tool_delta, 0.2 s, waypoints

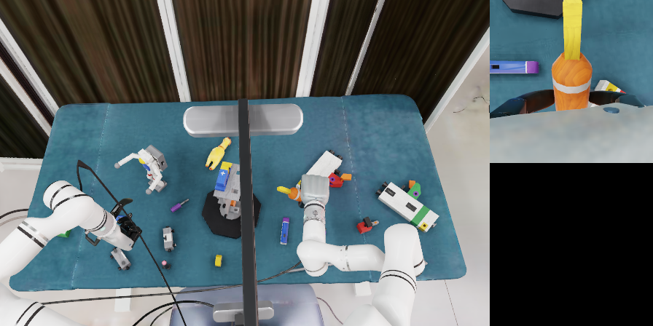R 171 1136 522, -33 92 20, 14 -16 98, 36, tips -10 96 123, -26 124 149, -24 69 86, -40 74 74, -55 78 62. L -314 982 416, 20 41 89, -15 91 -39, 48, tips -12 89 128, 3 131 152, 10 72 83, 28 75 80, 45 79 71. Camera 1238, -1 87 49, 100 1 0

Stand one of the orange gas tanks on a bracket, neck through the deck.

R524498505499511502464i500501500 L500500500500500500506t500500500i500499500
